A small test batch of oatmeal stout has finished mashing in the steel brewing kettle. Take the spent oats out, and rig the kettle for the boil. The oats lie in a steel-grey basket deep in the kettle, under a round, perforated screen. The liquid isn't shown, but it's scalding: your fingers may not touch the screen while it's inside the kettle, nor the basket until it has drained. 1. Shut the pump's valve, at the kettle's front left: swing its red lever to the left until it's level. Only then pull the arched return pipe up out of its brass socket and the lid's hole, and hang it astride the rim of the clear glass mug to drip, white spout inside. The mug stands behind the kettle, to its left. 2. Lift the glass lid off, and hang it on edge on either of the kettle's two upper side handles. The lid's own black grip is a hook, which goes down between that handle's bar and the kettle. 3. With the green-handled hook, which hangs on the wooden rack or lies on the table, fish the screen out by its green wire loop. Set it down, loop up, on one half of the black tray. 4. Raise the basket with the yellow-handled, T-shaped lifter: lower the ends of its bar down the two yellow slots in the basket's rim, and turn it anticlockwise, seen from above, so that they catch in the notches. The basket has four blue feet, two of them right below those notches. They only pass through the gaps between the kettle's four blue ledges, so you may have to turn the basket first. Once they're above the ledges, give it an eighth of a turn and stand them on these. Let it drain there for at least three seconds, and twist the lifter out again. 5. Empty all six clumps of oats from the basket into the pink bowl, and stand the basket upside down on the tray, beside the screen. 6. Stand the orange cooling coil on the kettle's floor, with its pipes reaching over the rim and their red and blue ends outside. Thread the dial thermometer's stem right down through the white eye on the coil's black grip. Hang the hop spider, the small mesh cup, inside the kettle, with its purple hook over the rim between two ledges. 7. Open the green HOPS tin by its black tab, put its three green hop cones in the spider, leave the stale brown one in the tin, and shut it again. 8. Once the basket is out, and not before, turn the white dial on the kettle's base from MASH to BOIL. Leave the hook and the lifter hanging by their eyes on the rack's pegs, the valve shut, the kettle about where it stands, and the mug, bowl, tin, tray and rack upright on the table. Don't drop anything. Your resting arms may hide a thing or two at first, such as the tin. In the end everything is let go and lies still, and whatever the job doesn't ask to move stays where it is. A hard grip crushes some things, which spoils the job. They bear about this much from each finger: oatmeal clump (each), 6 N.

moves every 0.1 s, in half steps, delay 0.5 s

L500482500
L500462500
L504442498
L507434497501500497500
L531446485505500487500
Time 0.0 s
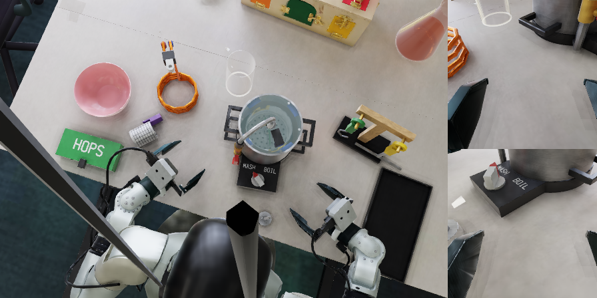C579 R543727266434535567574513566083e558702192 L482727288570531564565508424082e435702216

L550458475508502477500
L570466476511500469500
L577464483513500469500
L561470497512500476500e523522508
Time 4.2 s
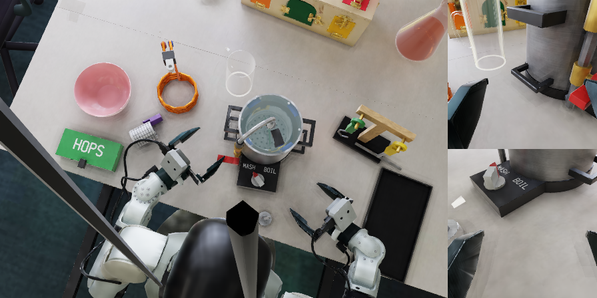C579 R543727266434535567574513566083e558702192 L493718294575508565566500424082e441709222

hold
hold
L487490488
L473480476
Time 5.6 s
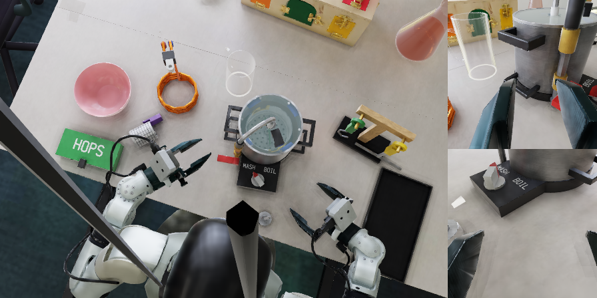C579 R543727266434535567574513566083e558702192 L491708289585509552552501415032e433704224

L502496499
L502494499
L502494499
L502494499
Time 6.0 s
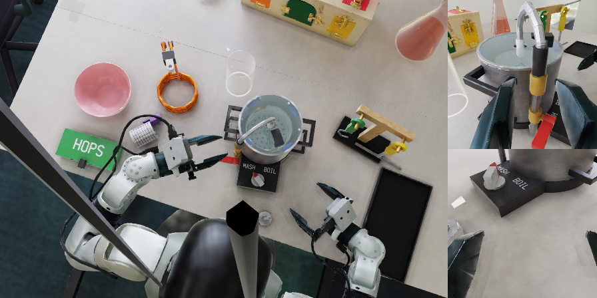C579 R543727266434535567574513566083e558702192 L500699288594510531532500405032e430703238

L500496500
hold
hold
hold
hold
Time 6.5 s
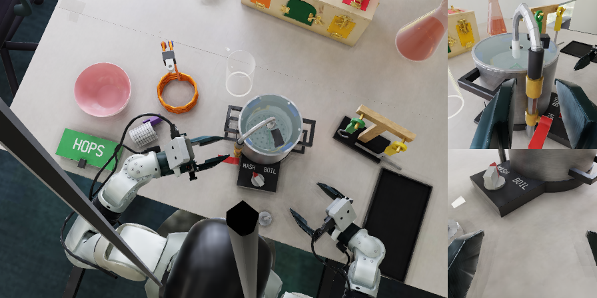C579 R543727266434535567574513566083e558702192 L501699287595511530530499405032e430703239

L515500505
L525500507
L531504507
L525508503
L520508502
L517508504
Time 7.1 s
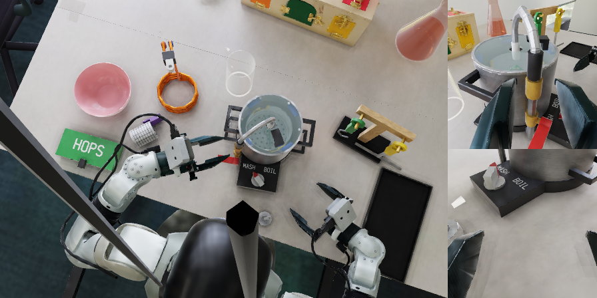C579 R543727266434535567574513566083e558702192 L501698287595510530530500405032e431704239

L517508504
L518508506
L516510507498498501500
L511508506
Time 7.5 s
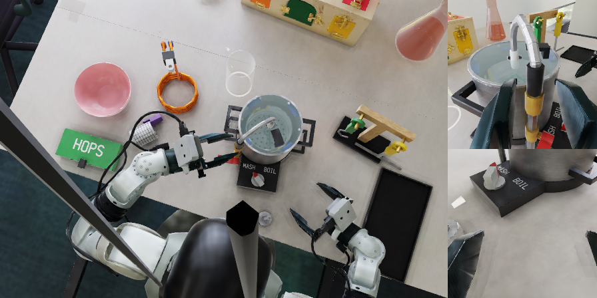C579 R543727266434535567574513566083e558702192 L506697288595509529529500404032e433705243

L506508504e494494507
L503506501e492492507
L502504499498500501467
L502502499497500499467
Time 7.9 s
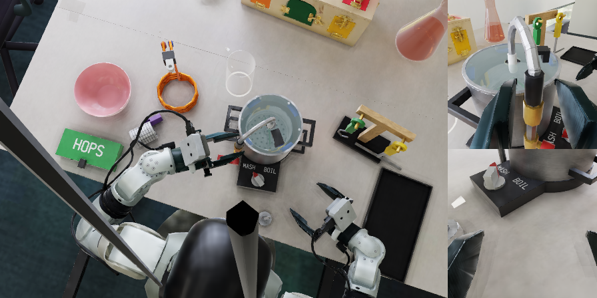C579 R543727266434535567574513566083e558702192 L509697289595509529529500404032e434706245

L500504500498500501481
L500504500498500501485
L500504500498500501485
L500504500498500501485
